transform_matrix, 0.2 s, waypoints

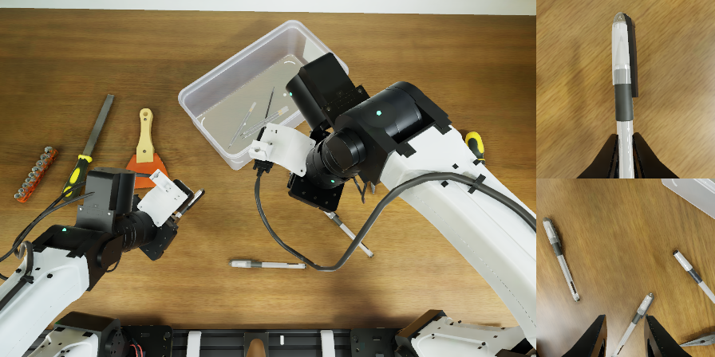R 239 -59 199, 9 25 -97, 94 -33 0, 25. L 221 170 46, 38 -33 -86, -66 -76 0, 9. Camera 39 -1 747, 36 -1 -93, 1 -100 1
right matrix: 0.319 0.944 0.087 0.239 0.911 -0.330 0.247 -0.059 0.262 0.000 -0.965 0.199; gripper: 0.025
left matrix: 0.654 -0.655 0.378 0.221 -0.565 -0.755 -0.332 0.170 0.503 0.003 -0.864 0.046; gripper: 0.009

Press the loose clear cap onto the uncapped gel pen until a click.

right matrix: 0.319 0.944 0.086 0.239 0.911 -0.330 0.246 -0.059 0.260 0.000 -0.965 0.199; gripper: 0.026
left matrix: 0.688 -0.627 0.366 0.217 -0.553 -0.779 -0.296 0.176 0.471 0.001 -0.882 0.020; gripper: 0.000
